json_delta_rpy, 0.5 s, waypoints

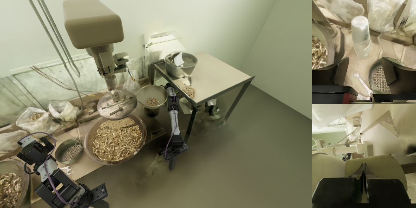R 535 -400 101, 48 86 -18, -9 -15 -98, 0. L 354 498 200, 86 42 -29, 44 -90 0, 87. Camera -324 30 999, 61 -34 -72, -48 -88 0

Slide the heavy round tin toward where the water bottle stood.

{"right": {"position": {"x": -12.0, "y": 18.3, "z": 2.3}, "rotation": {"roll": 5.0, "pitch": 5.6, "yaw": 2.3}}, "left": {"rotation": {"roll": 0.1, "pitch": 0.1, "yaw": 0.0}}}
